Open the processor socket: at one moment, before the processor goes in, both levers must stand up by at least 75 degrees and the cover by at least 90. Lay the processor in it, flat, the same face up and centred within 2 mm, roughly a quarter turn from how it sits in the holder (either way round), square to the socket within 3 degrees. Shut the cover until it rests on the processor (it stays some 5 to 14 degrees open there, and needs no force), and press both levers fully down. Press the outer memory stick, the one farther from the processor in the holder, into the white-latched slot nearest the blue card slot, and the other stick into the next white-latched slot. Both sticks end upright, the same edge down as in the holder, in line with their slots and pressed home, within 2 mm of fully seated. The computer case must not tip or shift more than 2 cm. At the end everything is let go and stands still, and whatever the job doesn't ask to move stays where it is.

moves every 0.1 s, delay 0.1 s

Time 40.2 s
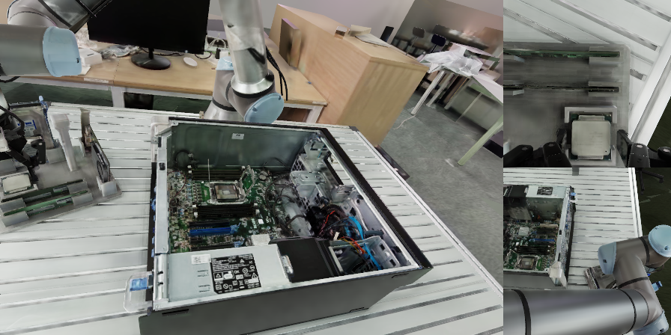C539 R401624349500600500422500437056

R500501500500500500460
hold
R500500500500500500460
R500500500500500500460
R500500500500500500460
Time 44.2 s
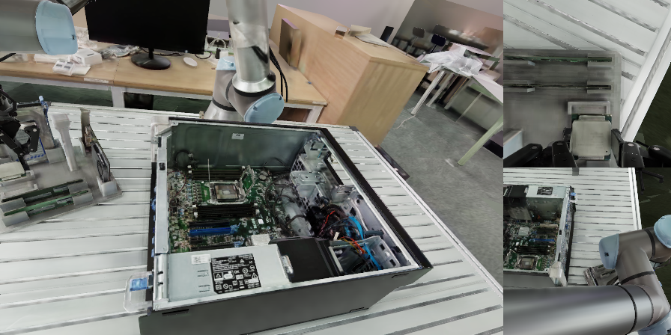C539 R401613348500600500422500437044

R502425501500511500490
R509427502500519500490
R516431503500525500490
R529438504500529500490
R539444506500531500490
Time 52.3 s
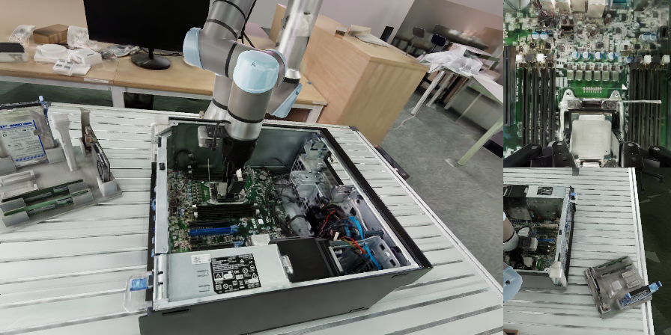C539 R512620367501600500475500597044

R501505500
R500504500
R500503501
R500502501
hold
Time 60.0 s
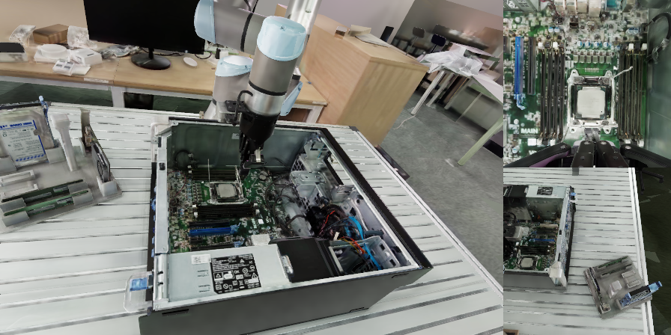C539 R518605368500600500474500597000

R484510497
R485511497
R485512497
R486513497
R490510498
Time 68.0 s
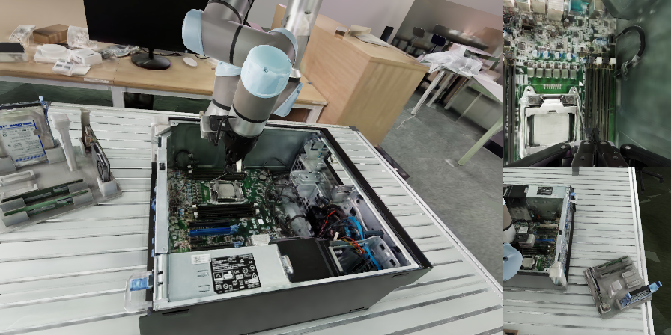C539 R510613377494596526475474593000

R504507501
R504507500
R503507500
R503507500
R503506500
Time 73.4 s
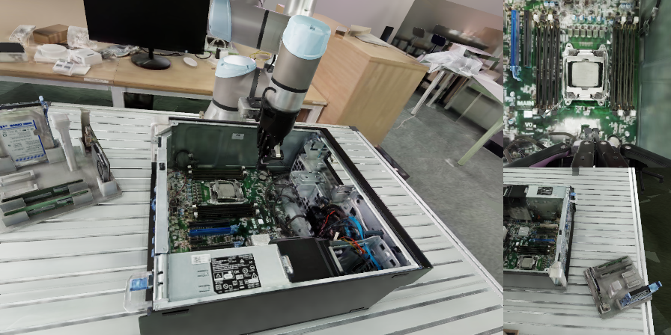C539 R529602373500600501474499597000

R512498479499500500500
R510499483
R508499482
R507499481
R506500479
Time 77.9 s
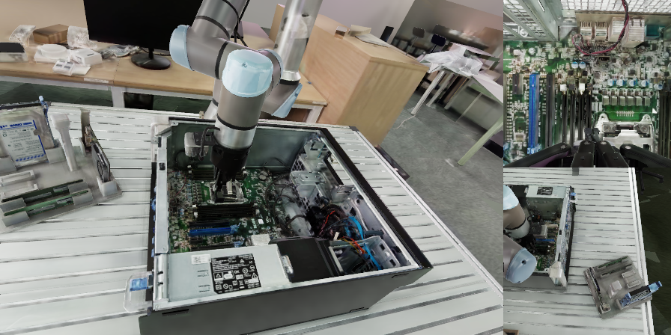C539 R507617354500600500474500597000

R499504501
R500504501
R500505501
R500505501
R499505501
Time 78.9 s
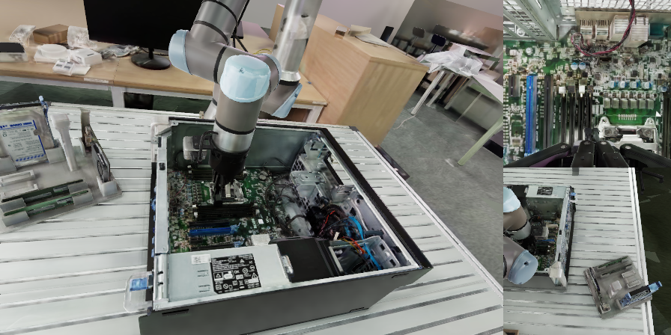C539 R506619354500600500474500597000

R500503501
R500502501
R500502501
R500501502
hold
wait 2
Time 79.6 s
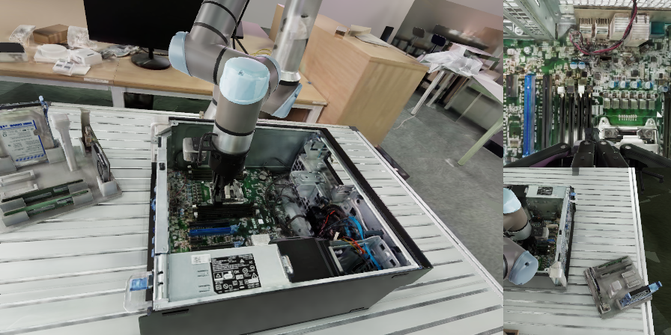C539 R506620354500600500474500597000

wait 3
R500492499
R500485499
R500465499
R500448498
R497432498500497500500
R495421498500494500500
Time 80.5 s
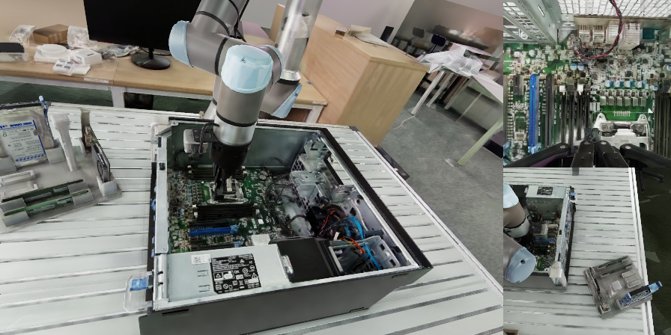C539 R506613355500600501474499597000

R482419496500490500514
R469421494500487500506
R453429491499486500510
R441437489499485500510
R433443488499485500500
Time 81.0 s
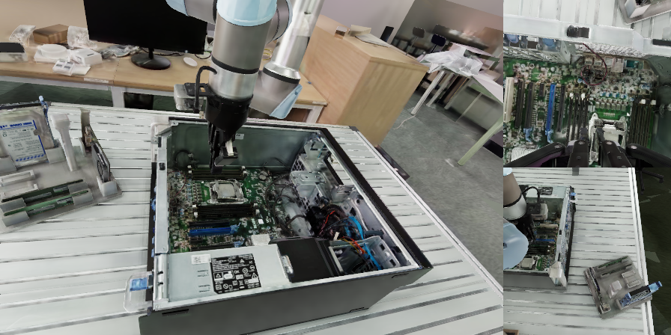C539 R500590353500600501465499594009

R428447487500485500505
R425449486500485500508
R442462489500489500506
R441463489500489500506
R440463488500489500507
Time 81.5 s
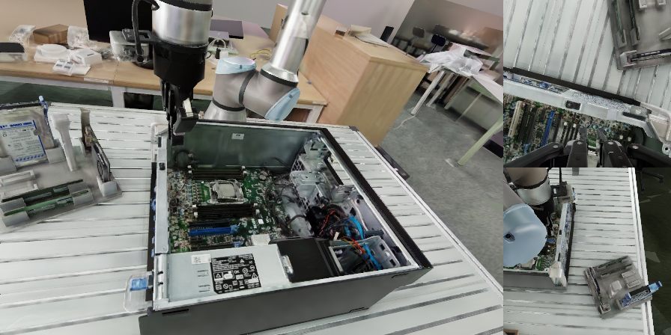C539 R479575349500600500451500587014

R434459487500488500500
R433459487500487500506
R435460487500488500506
R451470491500491500500
R467480494500494500500
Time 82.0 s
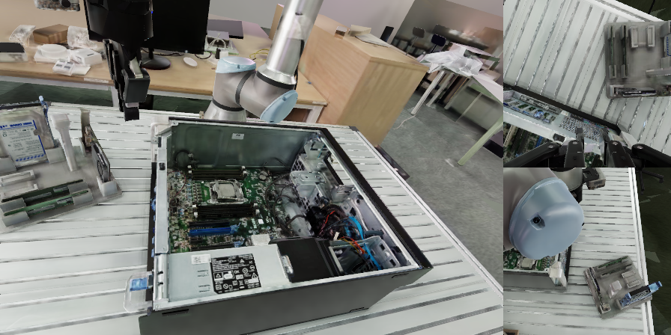C539 R461563345500600500441500581020

R481489496500497500500
R490495498
R495498498
R498499499
hold
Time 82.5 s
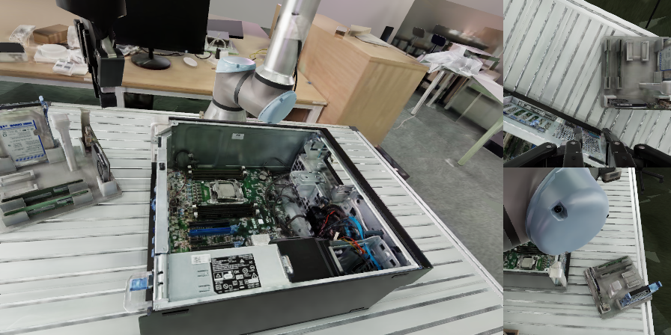C539 R455559344500600500438500578022

hold
R495507497
R481526490
R462554483
R444586478
R431613479
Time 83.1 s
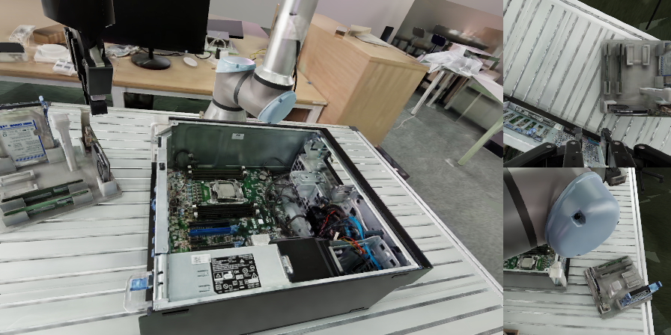C539 R450565342500600500438500578022

R444595485
R443605491
R447606497
R452605502
R462588504
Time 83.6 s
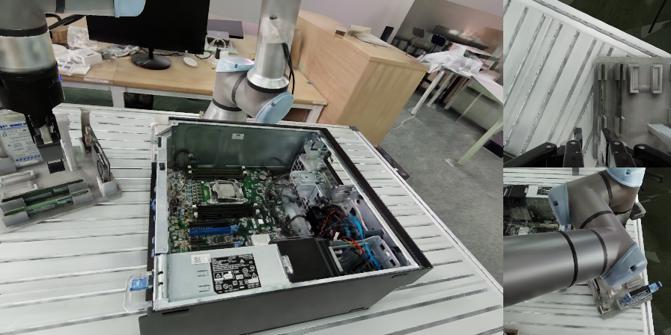C539 R432595337500600500438500578022

R475562505
R486538504
R494520503
R498510502
R500504501
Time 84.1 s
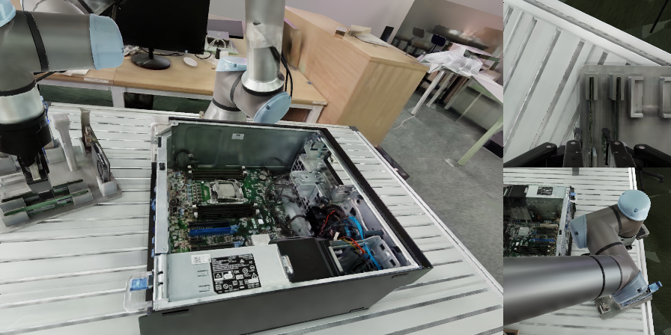C539 R424613338500600500438500578022

hold
R502498500
R502497500
R502496500
R501496499
R501496499
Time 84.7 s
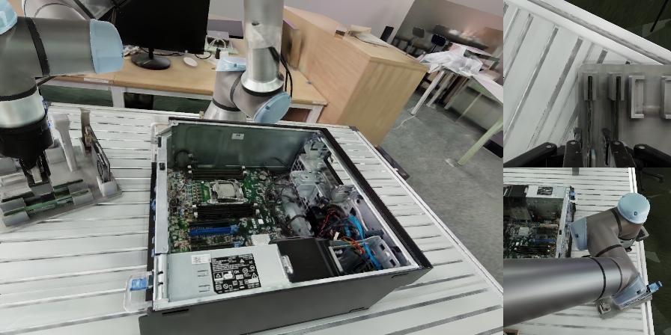C539 R424615338500600501438500578022

R500498499
hold
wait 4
R500504500
R500507500
R500510500
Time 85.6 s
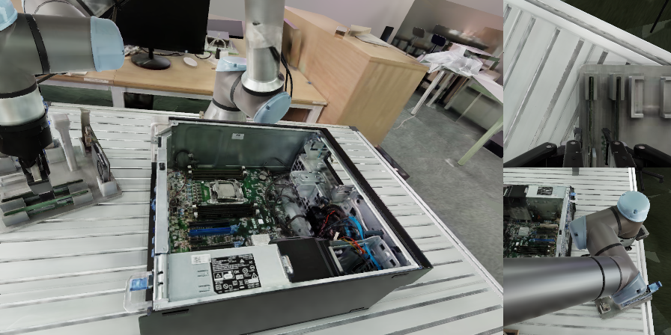C539 R424614338500600500438500578022

R501512501
R501510501
R501509501
R501509501
R501509501
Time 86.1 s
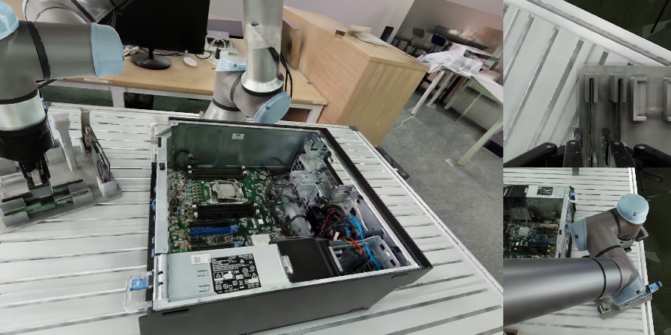C539 R423616337500600500438500578022

R501509501
R501509501
R501508501
R501508502
R501507502
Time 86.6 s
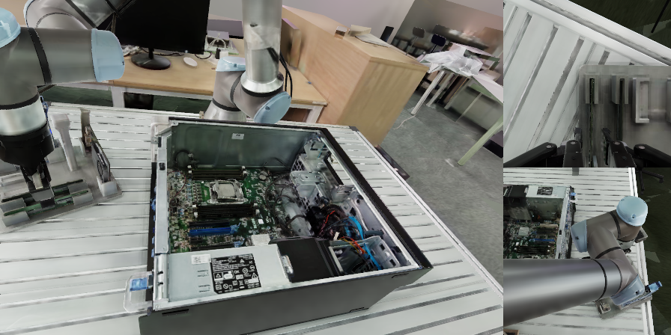C539 R423618337500600500438500578022

R501507502
R501506501
R501506501
R501506501
R502506501
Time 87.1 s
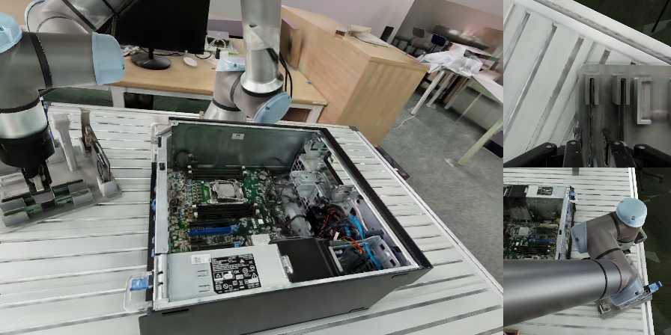C539 R423619337500600500438500578022

R502506502
R502506502
R501506502
R501506501
R501506501
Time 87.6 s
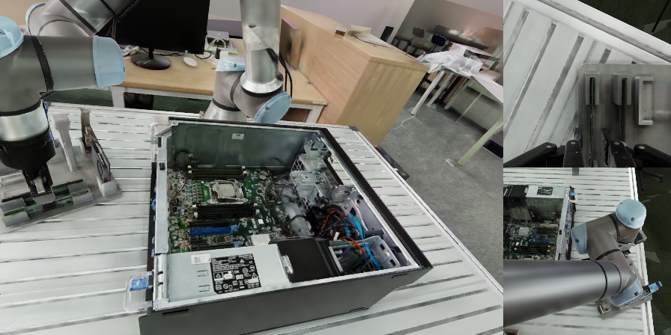C539 R423621337500600500438500578022

R501505501
R501504501
R501503502500499499477
R502503502500499499477
R501502502500499499477
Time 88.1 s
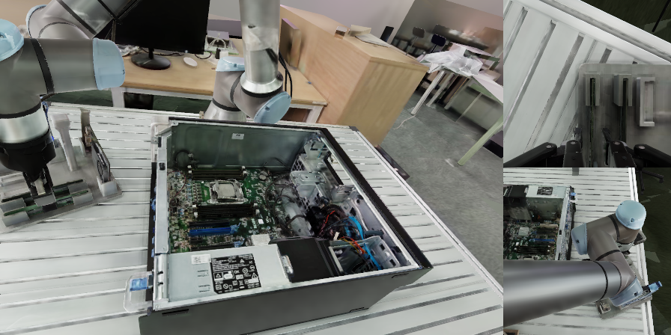C539 R423621337500600500438500578022

R501502501
R501501501500500500490
hold
hold
hold
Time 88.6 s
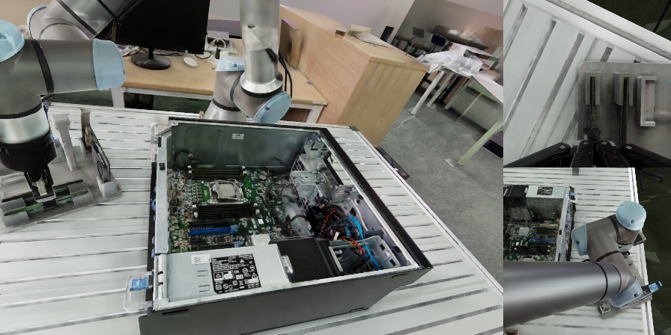C539 R424622338500600500437500578001

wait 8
R500499500
hold
R500497500
R500496500
R500494500
R500492500
R499490499
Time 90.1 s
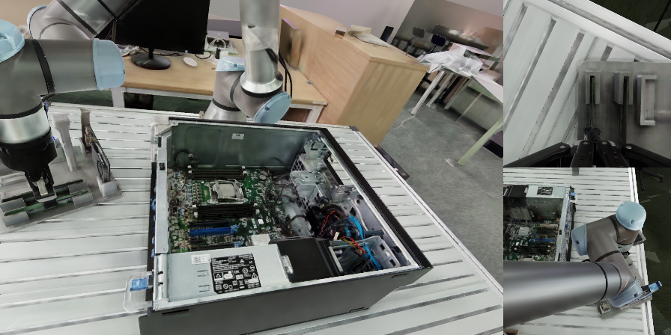C539 R424622338501600500437500578001

R498488499
R498487498
R498486498
R498485499
R499484499
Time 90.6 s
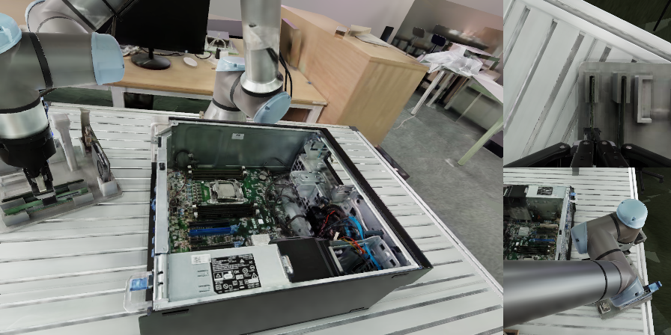C539 R424619338501600500437500578001

R499483499
R499483499
R499482499
R498482498
R498485498
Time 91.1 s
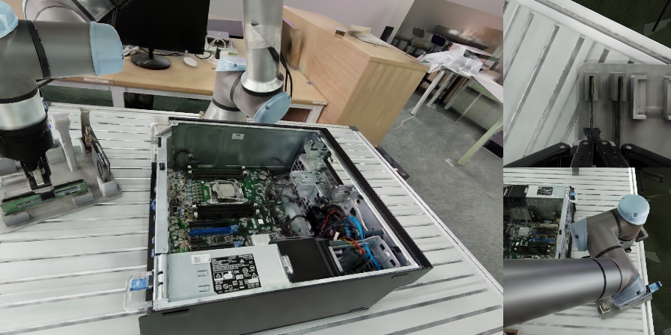C539 R424615338501600500437500578001

R498489498
R499492499
R499494499
R499496499
R499496499
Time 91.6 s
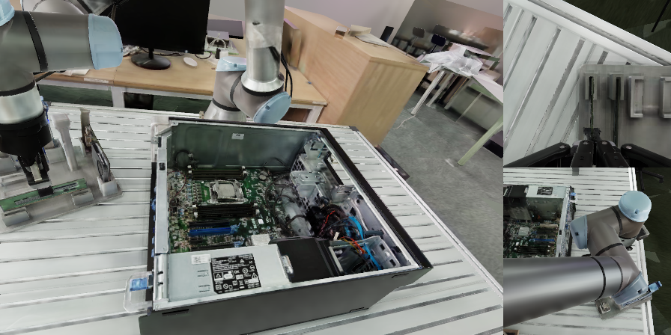C539 R424613338501600500437500578001

R499497499
R499497499
hold
hold
hold
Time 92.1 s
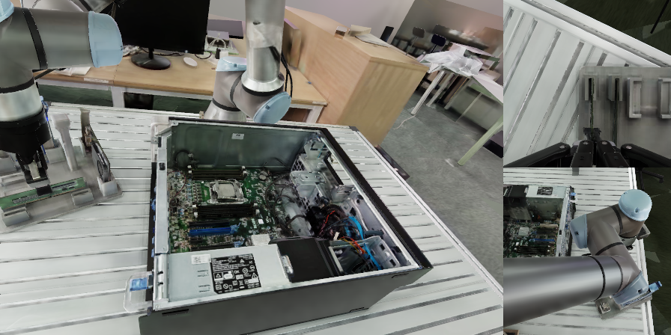C539 R423612338500600500437500578001

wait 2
R500493500
R500485500
R500465500
R500448500
R500431500
R501419500500501500498
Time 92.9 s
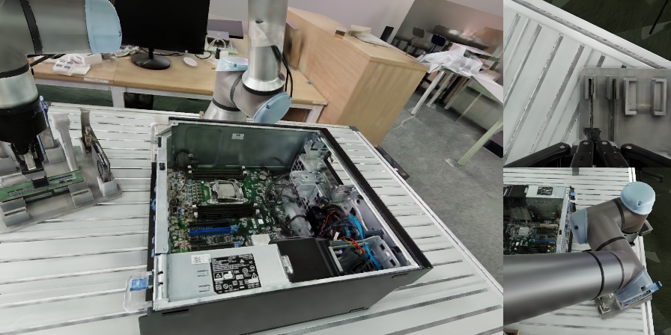C539 R423605338500600500437500578001

R508414501500504500498
R516412502500507500498
R533419504500509500498
R548427506500510500498
R561436507500511500498
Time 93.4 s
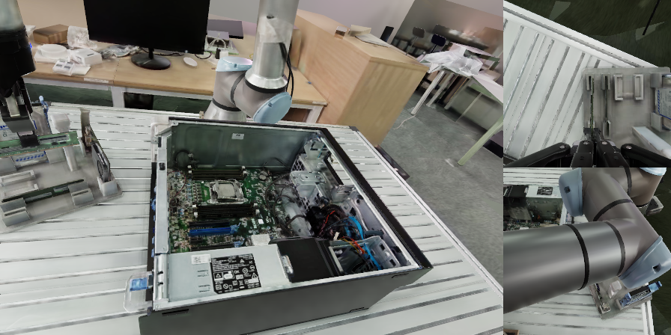C539 R427580338500600500441500581001

R570442508500511500498
R575447508500511500498
R559461506500509500498
R560462507500508500498
R561462507500509500498
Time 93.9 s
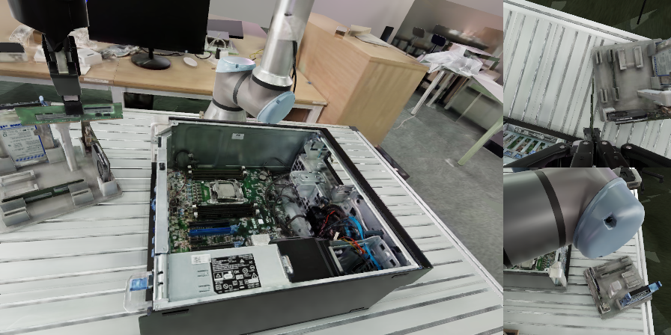C539 R446563340500600500450500587001

R568458507500509500498
R573455508500510500498
R577453508500511500498
R578452508500511500498
R560464507500508500498
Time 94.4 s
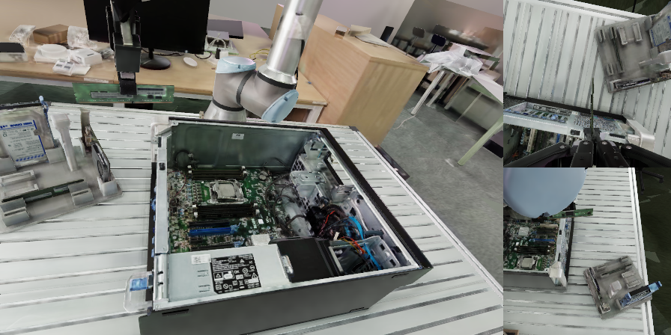C539 R467550342500600500459500591001

R560463507500508500498
R562463507500508500498
R568459507500509500498
R568458507500510500498
R567459507500509500498
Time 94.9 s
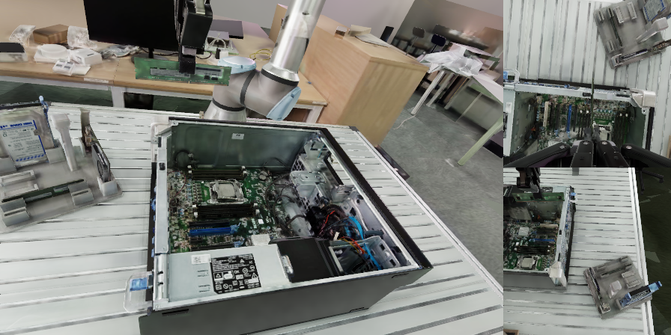C539 R486538344500600500468500595001

R549470506500507500498
R533480504500505500498
R518489503
R509495501
R504497501
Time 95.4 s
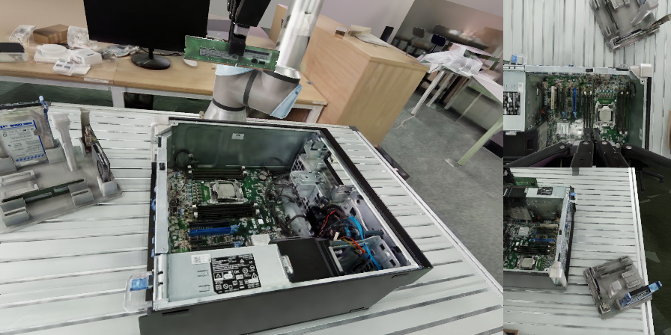C539 R500530346500600500474500597001

R502499500
hold
hold
hold
R499505498
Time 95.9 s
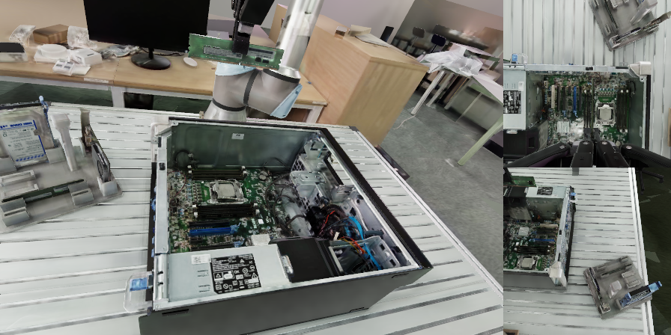C539 R501529346500600500475500597001

R499517493
R500536486
R502559480
R504582476
R508602475
R512618479
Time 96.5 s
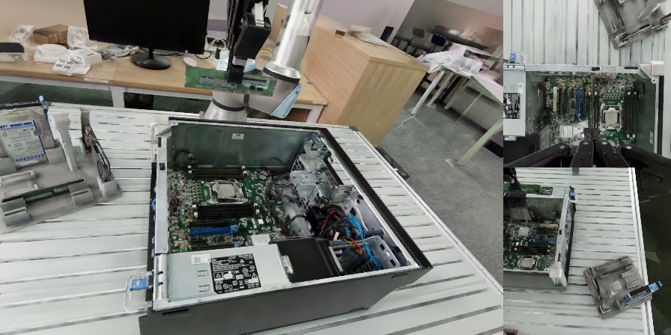C539 R502541341500600500475500597001

R517629487
R515602493
R518604502
R521603511
R524607519
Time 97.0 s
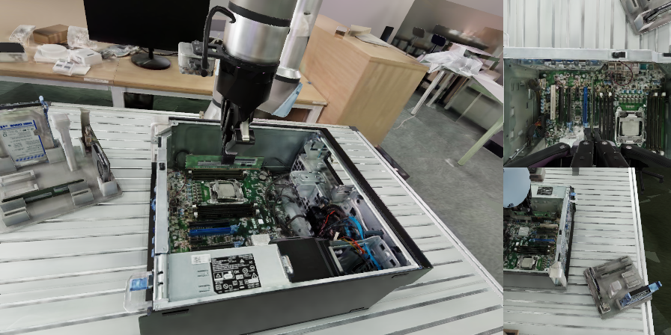C539 R506575337500600500475500597001

R525605526
R524595530
R521579530
R516558525
R511537518
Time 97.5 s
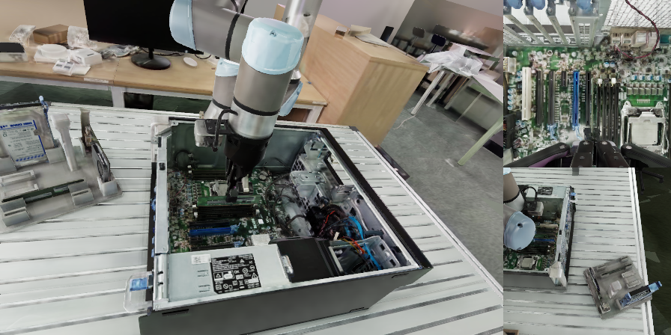C539 R513604344500600500475500597001

R506522511
R503512506
R502506504
R501504502
R501503502
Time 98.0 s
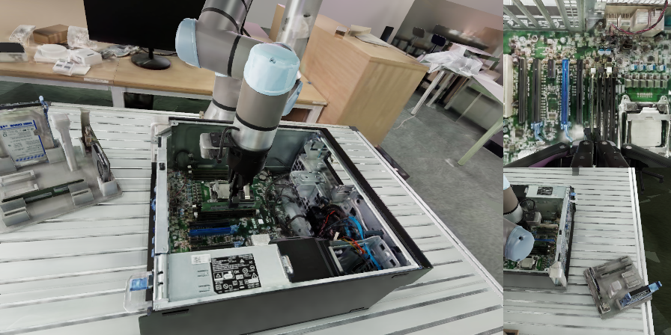C539 R515610347500600500475500597001

R500502501
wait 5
R499500500
R499501500
R498502500
R498502500
R498503500
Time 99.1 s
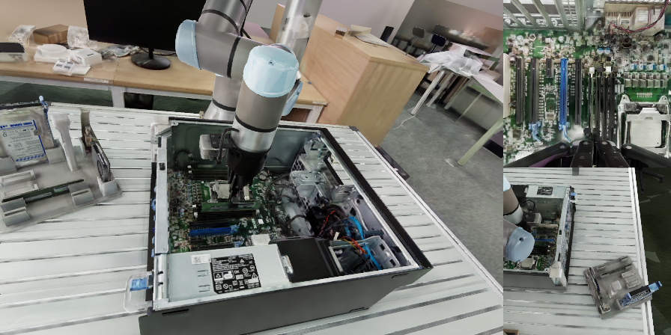C539 R514611347500600500475500597001

R498503499
R498503499
R499502499
R499503500
R499503500
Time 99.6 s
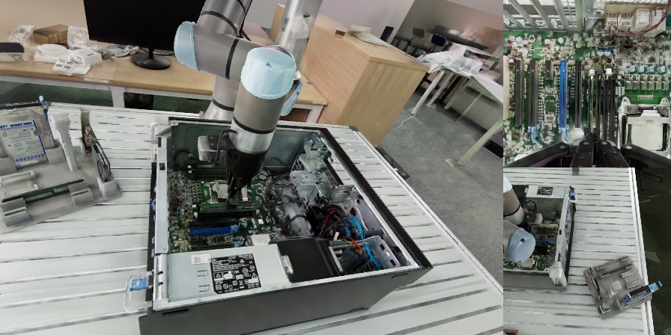C539 R514612347500600500475500597001

R499503500
R499503500
R500503500
R500503500
R500503500
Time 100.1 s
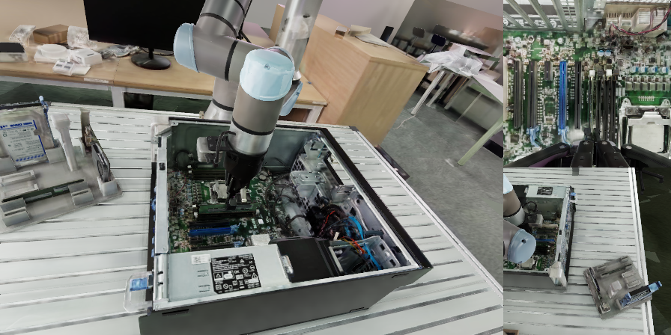C539 R513613347500600500475500597001

R500503500
hold
hold
hold
hold
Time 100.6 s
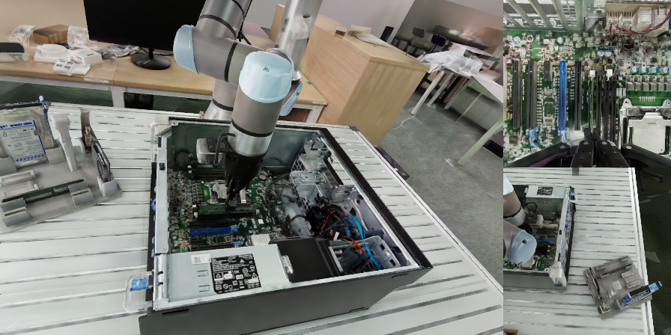C539 R513614347500600500475500597001

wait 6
R500501500
R500502500
R500502500
R500503500
R500503500
R500503500
R500503500
R500503500
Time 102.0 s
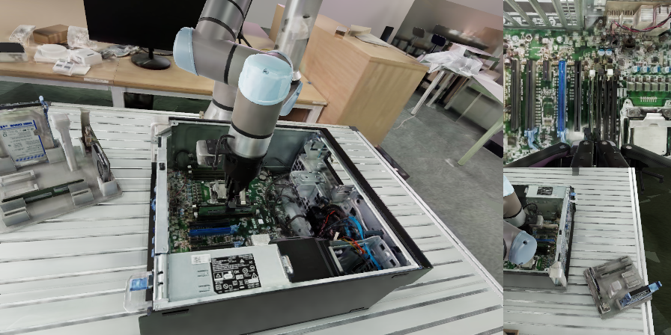C539 R513615347500600500475500597001

R500503500
R500503500
R500503500
R500502500
R500502500
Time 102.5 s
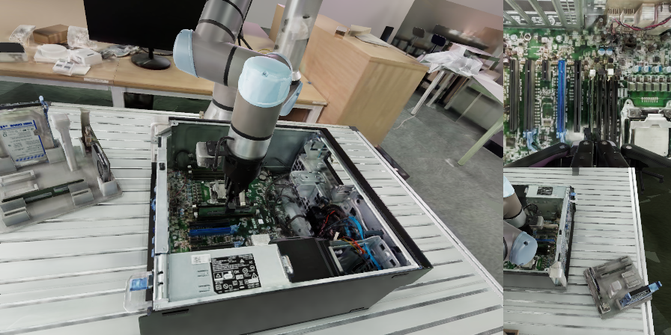C539 R513615347500600500475500597001

R500502500
R500503500
R500503500
R500502500
hold
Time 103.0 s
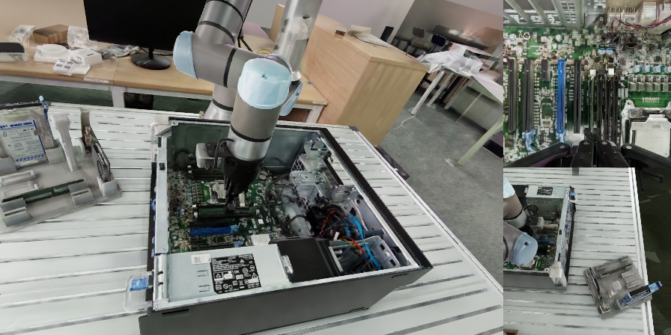C539 R513616347500600500475500597001

hold
hold
hold
hold
R500501500
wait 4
R500500500500500499514
R500500500500500499508
R500500500500500499508
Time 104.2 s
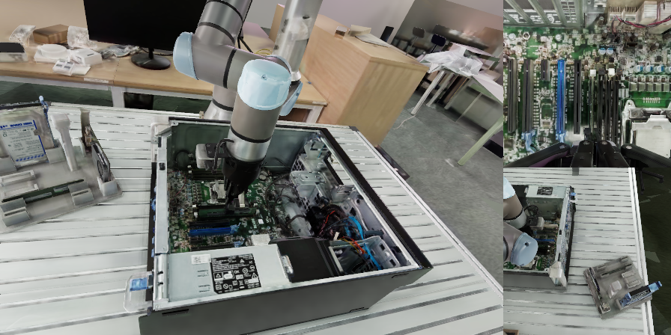C539 R513617347500600500475500597001

R500500501500500500508
R500497501
R500494501
R500488500
R500484500
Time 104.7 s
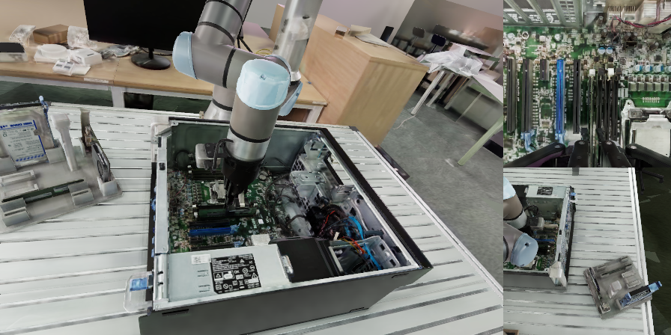C539 R513616347501600500475500597009

R500473499
R500465499
R498447499500497500500
R495433499500495500500
R481425499500491500500
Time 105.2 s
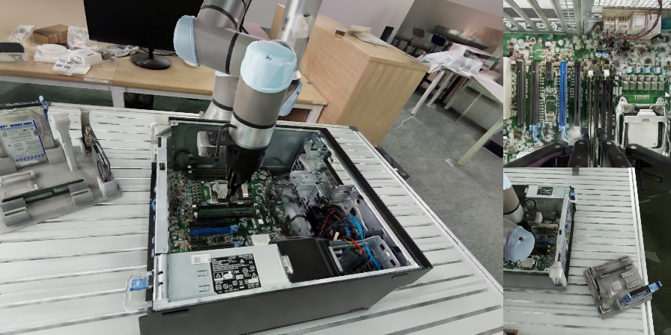C539 R513608347500600500474500597009

R468422499500489500500
R451428499500488500505
R438435499500487500505
R429441499500487500507
R443457500499490500507
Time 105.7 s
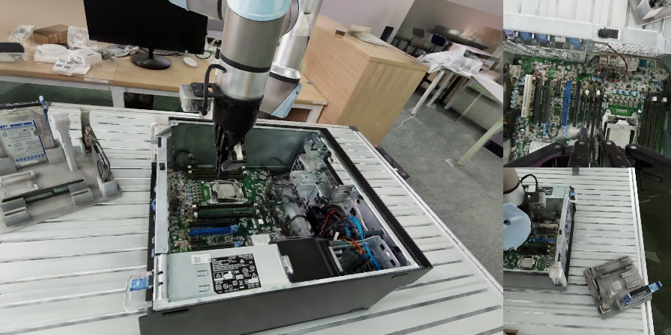C539 R503587347501600501464499593011

R441459500499490500500
R438459500499490500500
R431455499500489500500
R425452499500488500500
R422450499500487500500
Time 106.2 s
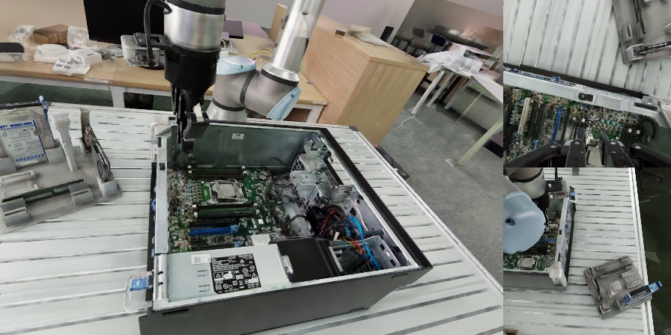C539 R484574346501600500454500589016

R440462500500490500505
R439462500500490500505
R437461500500490500505
R436460500500490501506
R435460500500490501500
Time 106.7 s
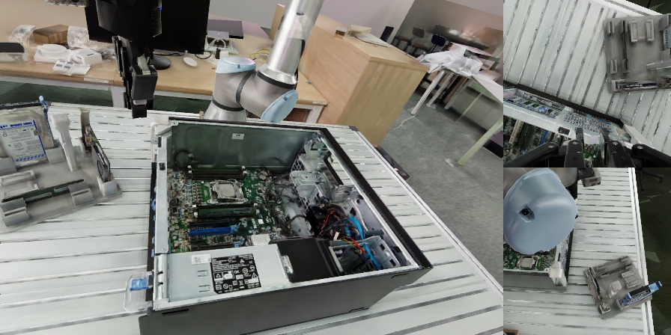C539 R464561346501600501444500583020

R450470500500492501500
R466479500500494500500
R481488500500497500500
R490494500
R495497500
